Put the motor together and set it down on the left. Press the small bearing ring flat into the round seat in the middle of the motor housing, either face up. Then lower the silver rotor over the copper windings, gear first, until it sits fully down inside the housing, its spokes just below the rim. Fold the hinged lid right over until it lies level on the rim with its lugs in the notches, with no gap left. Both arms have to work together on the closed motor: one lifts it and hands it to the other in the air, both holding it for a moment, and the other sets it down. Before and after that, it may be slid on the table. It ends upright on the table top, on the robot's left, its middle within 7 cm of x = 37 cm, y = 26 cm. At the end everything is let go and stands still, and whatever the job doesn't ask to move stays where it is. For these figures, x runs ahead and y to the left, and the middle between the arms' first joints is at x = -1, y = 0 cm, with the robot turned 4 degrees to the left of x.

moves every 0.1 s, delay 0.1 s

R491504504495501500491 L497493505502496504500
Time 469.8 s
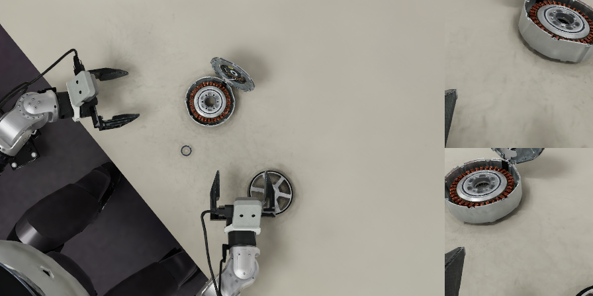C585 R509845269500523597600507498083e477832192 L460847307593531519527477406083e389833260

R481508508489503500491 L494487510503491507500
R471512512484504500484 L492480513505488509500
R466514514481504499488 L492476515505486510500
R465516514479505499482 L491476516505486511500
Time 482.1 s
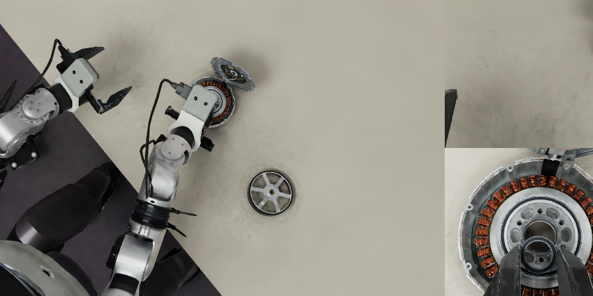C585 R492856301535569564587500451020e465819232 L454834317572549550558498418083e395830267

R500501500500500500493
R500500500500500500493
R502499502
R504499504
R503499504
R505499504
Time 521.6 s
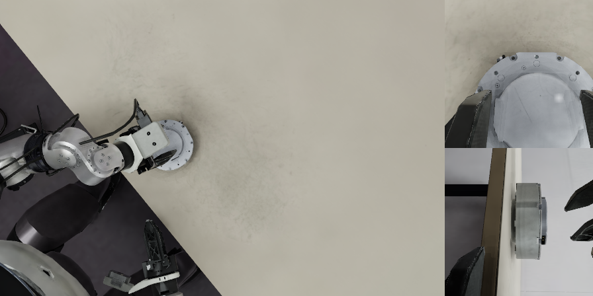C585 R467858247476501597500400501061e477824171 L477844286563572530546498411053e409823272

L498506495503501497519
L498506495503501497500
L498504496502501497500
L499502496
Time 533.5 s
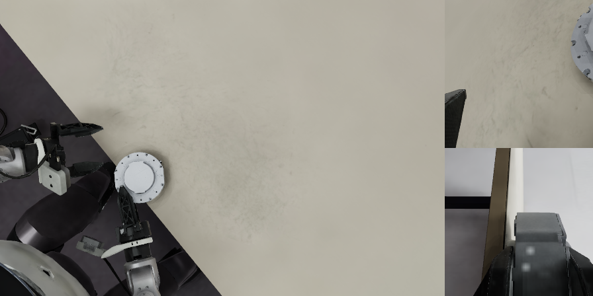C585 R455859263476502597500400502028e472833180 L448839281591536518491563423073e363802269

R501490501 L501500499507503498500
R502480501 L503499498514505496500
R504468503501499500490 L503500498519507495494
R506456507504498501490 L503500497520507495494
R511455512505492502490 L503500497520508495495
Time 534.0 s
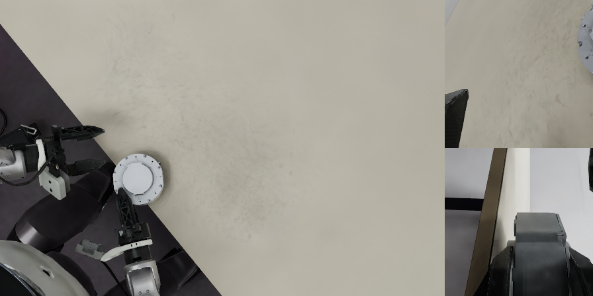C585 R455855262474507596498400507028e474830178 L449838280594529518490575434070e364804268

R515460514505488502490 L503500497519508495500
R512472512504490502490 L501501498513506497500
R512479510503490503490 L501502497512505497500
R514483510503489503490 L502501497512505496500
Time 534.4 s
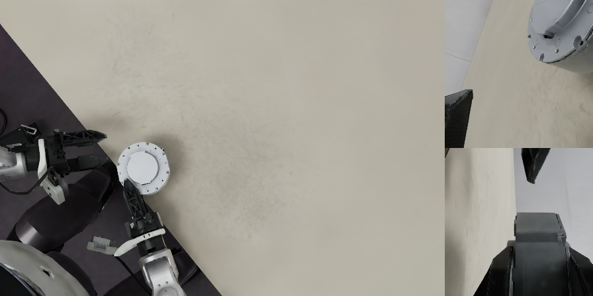C585 R458845266462505592498400505028e482825182 L450837279597520515490587452066e364806268

R516482511504490502490 L502501497512505496500
R515483510504492503490 L501502498511505497500
R513485508503493503490 L501502498510504498500
R513485508503495503490 L501502498509504498500
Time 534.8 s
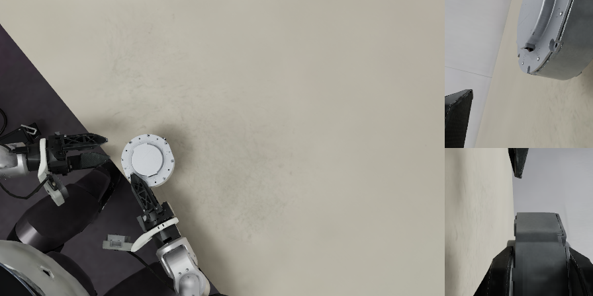C585 R462843268450506586497400505028e487822187 L451837279598514512491593465066e365808268

R512485507503496502490 L501502497508503498500
R510485507504497502490 L501502498506503498500
R508485506504499502490 L501501498510504497500
R507486506505500503490 L502501497515506496500
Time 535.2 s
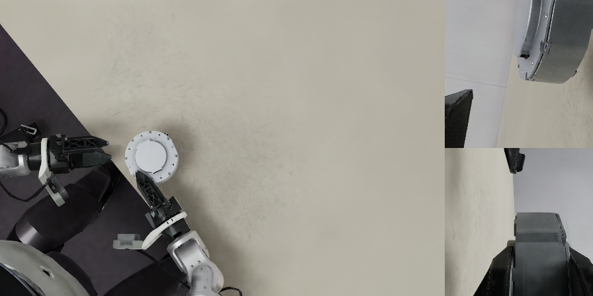C585 R464843269444507583497400506028e489820191 L451837278599509510493597475066e366809269

R506486506505501503490 L503501496518507495494
R507486506505502502490 L503502496519507496494
R506485506505502501490 L501503498512505498500
R506486506504502501490 L500503499505502499500
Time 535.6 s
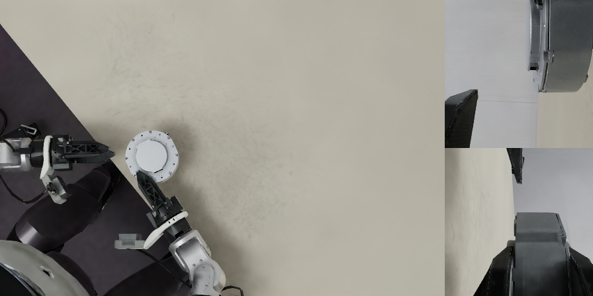C585 R464842269443506582498400506028e489820191 L452836277600502503498600496061e368811269

R504490504503501501490 L499502499
R503495502 L500502499
R501499501 L499502499
L499502499
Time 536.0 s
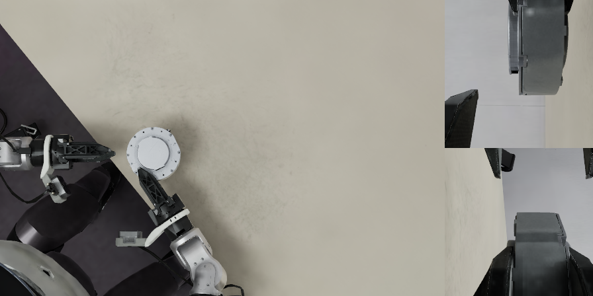C585 R465839270444502583500400502028e489820192 L452836277600501502499600499061e368811270

L499502500
hold
hold
hold
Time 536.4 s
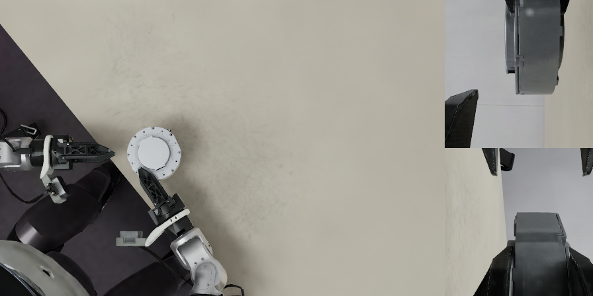C585 R465839270444502583500400502028e489820192 L452837277600501502499600498061e368812270

hold
L507500499
L514500499
L512500500
L511501501501500501491
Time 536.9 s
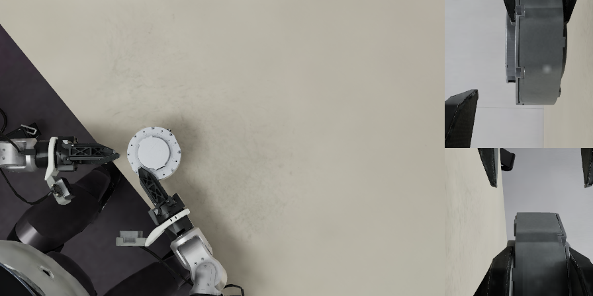C585 R465839270444502583499400503028e489820192 L455837276600501502499600498061e370813270

L511501501501500501491
L512500501501500500495
L510500501
L509500500
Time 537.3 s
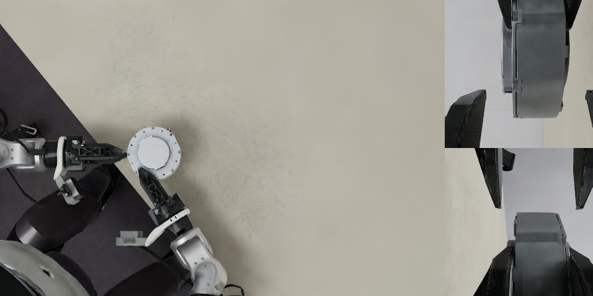C585 R465839270444502583499400503028e489820192 L458837276600501502499600498052e372815270

L509499500
L509499500
L509499501
L506499501
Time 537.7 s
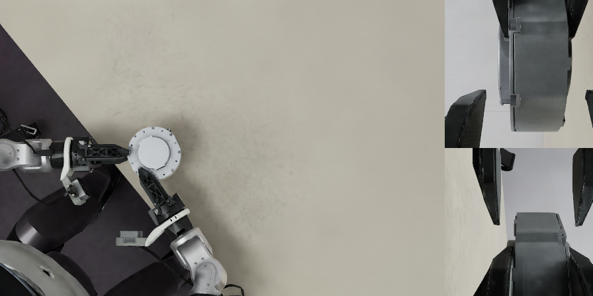C585 R465839270444502583499400503028e489820192 L461837276600501502499600498052e374817270

L503499501
L502499501
L502498501
L502498500
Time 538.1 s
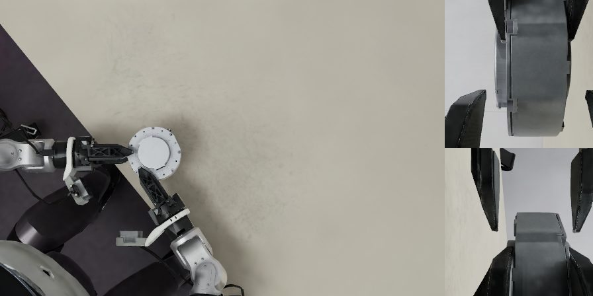C585 R465839270444502583499400503028e489820192 L462837276600502502498600498052e374817271

L501498500
L501498500
L501498500
hold
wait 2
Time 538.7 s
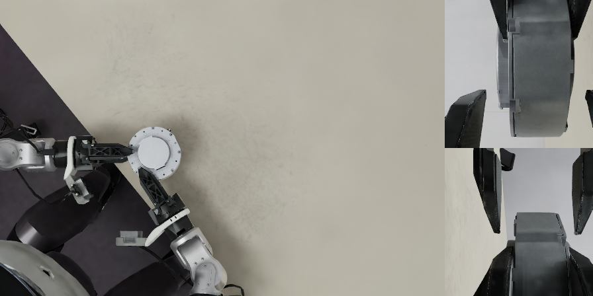C585 R465839270444502583499400503028e489820192 L462837276600502502498600499052e375817271

L500499499500500500460
L500499499500500500460
L500499500500500500462
L500500501500500500474
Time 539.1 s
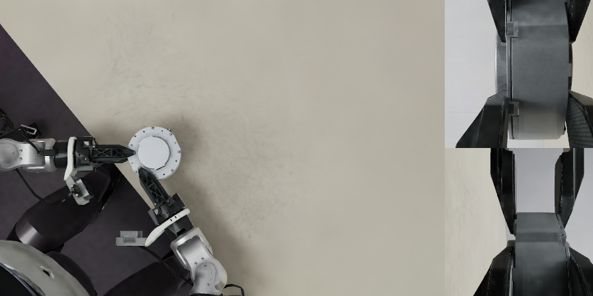C585 R465839270444502583500400502028e489820192 L463837276600502502498600499027e375817271

L500500500500500500474
L500500500500500500474
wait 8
R500500499500500500528
R500500499500500500528
R500501499500500500522
